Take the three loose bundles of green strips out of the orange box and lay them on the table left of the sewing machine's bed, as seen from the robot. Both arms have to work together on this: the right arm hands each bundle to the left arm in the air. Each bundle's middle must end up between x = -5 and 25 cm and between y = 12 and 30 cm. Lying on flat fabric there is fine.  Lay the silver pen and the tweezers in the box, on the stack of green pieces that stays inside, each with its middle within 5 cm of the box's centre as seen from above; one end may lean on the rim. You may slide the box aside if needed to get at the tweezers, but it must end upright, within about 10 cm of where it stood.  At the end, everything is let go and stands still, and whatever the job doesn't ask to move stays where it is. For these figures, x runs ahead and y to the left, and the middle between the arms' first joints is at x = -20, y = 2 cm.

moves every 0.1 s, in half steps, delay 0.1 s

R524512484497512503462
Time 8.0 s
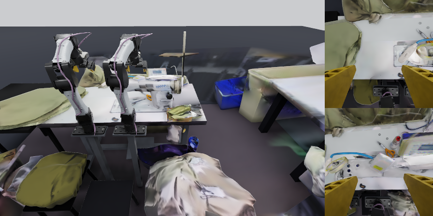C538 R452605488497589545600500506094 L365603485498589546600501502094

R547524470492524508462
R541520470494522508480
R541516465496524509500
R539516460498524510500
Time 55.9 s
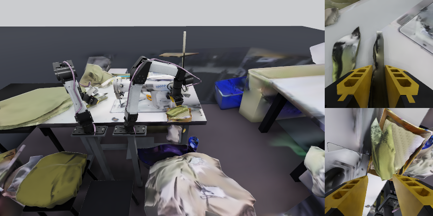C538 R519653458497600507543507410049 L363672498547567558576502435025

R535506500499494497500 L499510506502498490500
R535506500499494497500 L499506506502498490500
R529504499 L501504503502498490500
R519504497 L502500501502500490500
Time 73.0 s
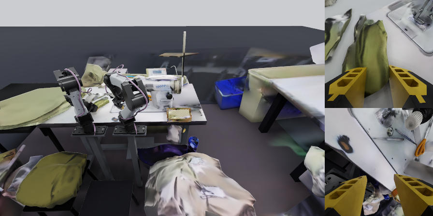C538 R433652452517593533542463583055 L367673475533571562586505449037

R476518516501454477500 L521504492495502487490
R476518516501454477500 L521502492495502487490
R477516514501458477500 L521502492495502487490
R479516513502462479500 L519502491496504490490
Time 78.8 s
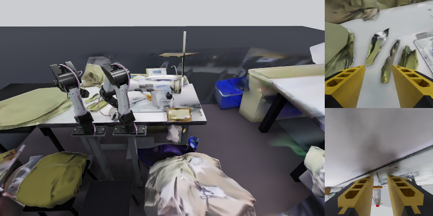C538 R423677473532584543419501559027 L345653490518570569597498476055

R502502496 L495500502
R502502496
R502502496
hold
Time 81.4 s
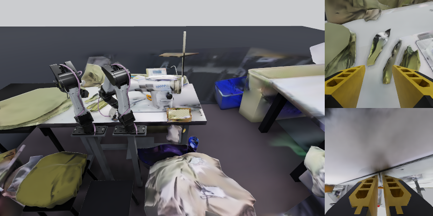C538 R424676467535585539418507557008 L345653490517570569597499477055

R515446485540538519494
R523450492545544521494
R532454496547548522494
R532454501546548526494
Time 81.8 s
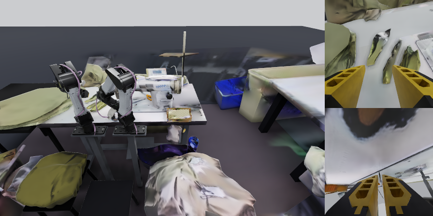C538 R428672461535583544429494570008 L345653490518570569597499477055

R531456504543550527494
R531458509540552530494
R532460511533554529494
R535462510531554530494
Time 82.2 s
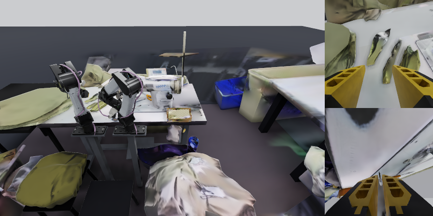C538 R434668459536581546447477582008 L345653490518570569597499477055

R534464512526554531494
R533466510523554532494
R530470511520552530494
R525470513519546528494
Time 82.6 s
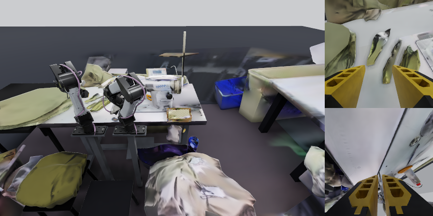C538 R442666458538583541474466591008 L345653490518570569597499477055

R517470516518538525494
R509470519519530521494
R503468523520526519494
R502466527521524518494
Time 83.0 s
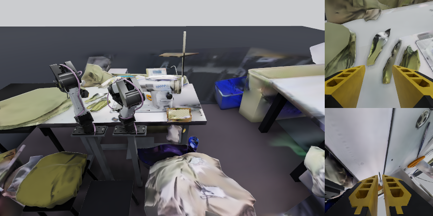C538 R446665456538585536492465593008 L345653490518570569597499477055

R503464529522524516494
R502462531523522516494
R499460534524520515494
R494462534523514512494
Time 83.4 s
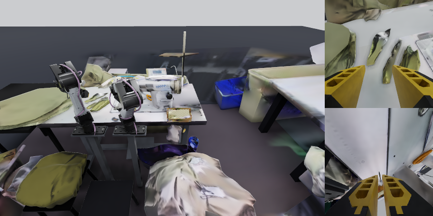C538 R449665455538586533502464593008 L345653490518570569597499477055

R490464535522510509494
R488466534520508509494
R490466535521508507494
R489466537523508508494
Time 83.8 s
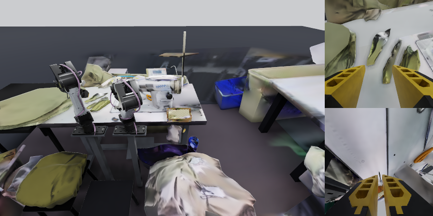C538 R448664455538587533504463593008 L345653490518570569597499477055

R491470531519506506494
R497480523516504504494
R500488515511502500494
R501494509505502498494
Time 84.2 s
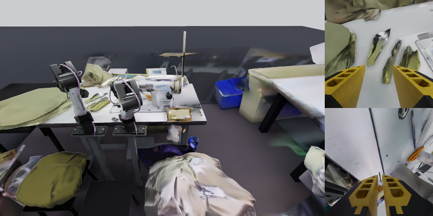C538 R447661459535585538508457590008 L345653490518570569597499477055

R500498504
hold
hold
hold
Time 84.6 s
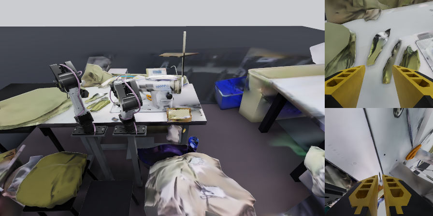C538 R448660459537584539509455589008 L345653490518570569597499477055

hold
R507498494498510510494
R516496487498524521494
R525492487498534530494
R526490485497536532494
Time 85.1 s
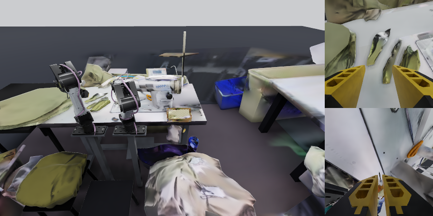C538 R451659459536586536522455587008 L345653490518570569597499477055

R521490485499532532494
R514494487499524528494
R509498489498518525494
R498500490497506518494
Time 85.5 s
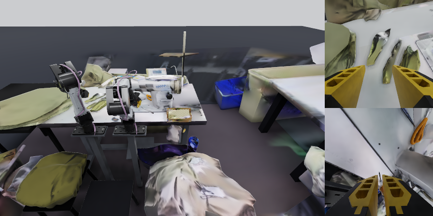C538 R457657458532589531545457578008 L345653490518570569597499477055

R496500494497504516494
R498498495500504515494
R502498494500508515494
R504496495500510515494
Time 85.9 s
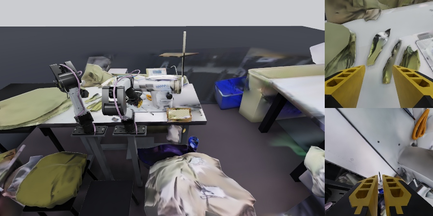C538 R458656457530591529553459574008 L345653490518570569597499477055

R503496497502508516494
R497498497501504513494
R492500499500498511494
R487502499499494508494
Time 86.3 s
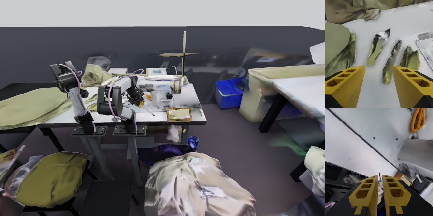C538 R460655456529592528560460570008 L345653490518570569597499477055

R487502499499492506494
R489502500499494506494
R490502498499494506494
R492502499498494506494
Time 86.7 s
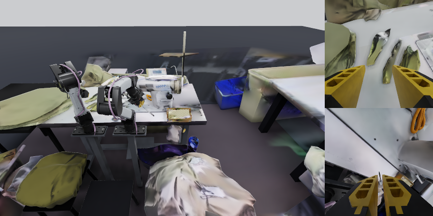C538 R460655456527592528559462571008 L345653490518570569597499477055

R494502499
hold
hold
hold
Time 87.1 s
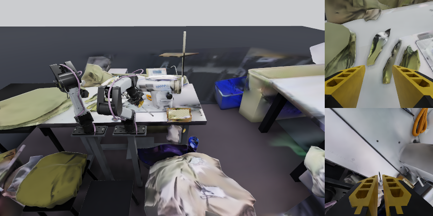C538 R459656456524593528558463572008 L345653490518570569597499477055

R516492498504516506494
R529486497507528514494
R540482497509538519494
R538482499510538522494
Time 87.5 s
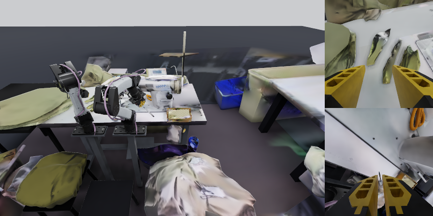C538 R464653456524593528570463561008 L345653490518570569597499477055

R535486500511536524494
R533490499509536525494
R532492501508534527494
R532492503510534528494
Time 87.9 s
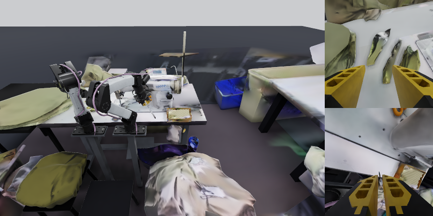C538 R471651454521594527586469541008 L345653490518570569597499477055

R532492503512536529494
R530494500512536529494
R528496501509538530494
R528496501511540531494
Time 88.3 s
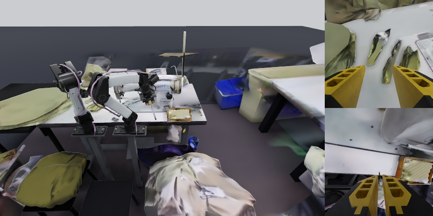C538 R478650453514595527596480521008 L345653490518570569597499477055

R527498503510540533494
R528500501510542533494
R525500502507542534494
R524500504507542534494
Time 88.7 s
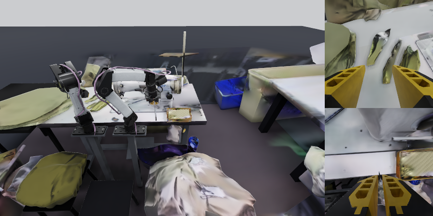C538 R485649453507596528600493499008 L345653490518570569597499477055

R523500503507544535494
R523502503506544537494
R520502504505546539494
R520502504505546539494
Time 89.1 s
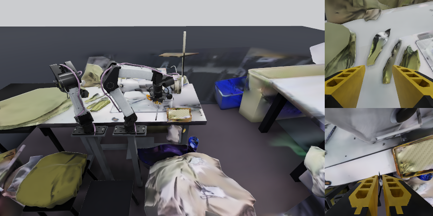C538 R491648453500595530597508477008 L345653490518570569597499477055

R518500503505546539494
R518500503504546541494
R519502506504546541494
R518502508502546542494
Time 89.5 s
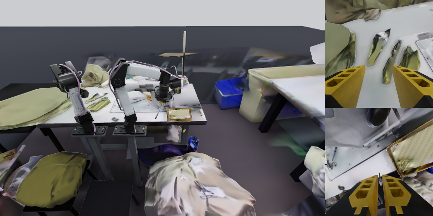C538 R497648453492594533588522457008 L345653490518570569597499477055

R518502508502546542494
R519502506500548541494
R520504504499548543494
R522504505499548543494
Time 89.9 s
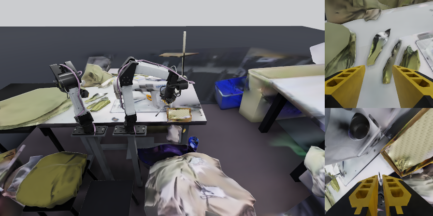C538 R504647453486592535572534440008 L345653490518570569597499477055

R524506506498548545494
R524506506498548545494
R525508506496548544494
R527510507495550543494
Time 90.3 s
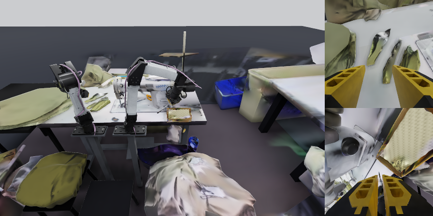C538 R512648454480590539551543426008 L345653490518570569597499477055

R530514506495550543494
R534516506495550543494
R540524504493550543494
R542528505491550542494
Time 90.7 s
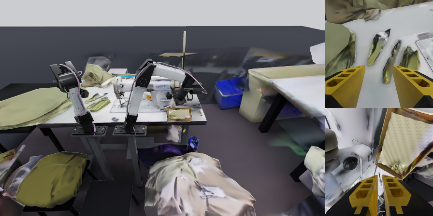C538 R521649455477588542527547416008 L345653490518570569597499477055

R544536504491550542494
R546542504489550541494
R540548502490546539494
R530550502491538537494
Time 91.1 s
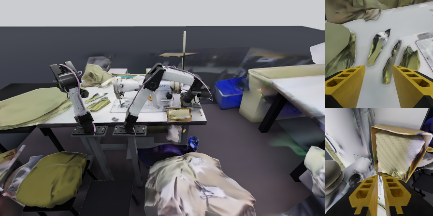C538 R532654455476587543501545411008 L345653490518570569597499477055

R516546503492532534494
R501534503495522528494
R490532502496514524494
R486532503499508523494
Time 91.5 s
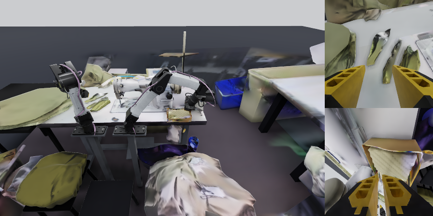C538 R536659455473586543488542410008 L345653490518570569597499477055

R487536501500506522494
R487538501500504522494
R485534500500504522494
R486530503500504520494
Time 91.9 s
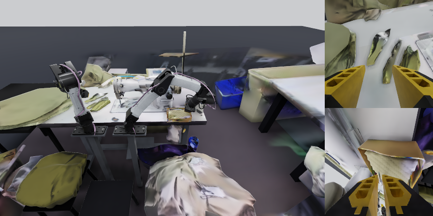C538 R537663455470585543486541410008 L345653490518570569597499477055

R484530502500504520494
R482528501500504520494
R482524501499504517494
R482518501499504517494
